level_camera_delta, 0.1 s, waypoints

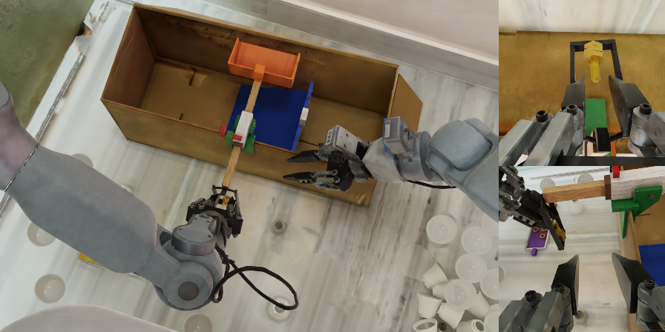R 73 982 305, -81 57 9, 21 14 97, 31. L -44 1024 261, 14 82 56, -97 0 24, 21. Camera 1211, 0 95 30, 100 0 0

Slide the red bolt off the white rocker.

R500500501500499500501 L498484489500500500499
